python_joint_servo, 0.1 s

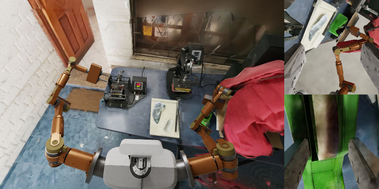R joints 140 -88 -40 -86 -43 125 -22, 490 -588 136, -12 -15 -98, -45 -88 18, 29. L joints 19 59 -49 -36 -128 89 -36, 662 317 303, -10 -91 -40, 45 -40 80, 42. Camera -140 -3 1265, 56 1 -83, 4 -100 1
right.servo_j([2.446, -1.535, -0.699, -1.501, -0.751, 2.189, -0.389])
right.gripper.move(0.029)
left.servo_j([0.335, 1.036, -0.851, -0.633, -2.230, 1.555, -0.622])
left.gripper.move(0.042)

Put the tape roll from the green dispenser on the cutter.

right.servo_j([2.439, -1.539, -0.694, -1.503, -0.746, 2.179, -0.385])
right.gripper.move(0.028)
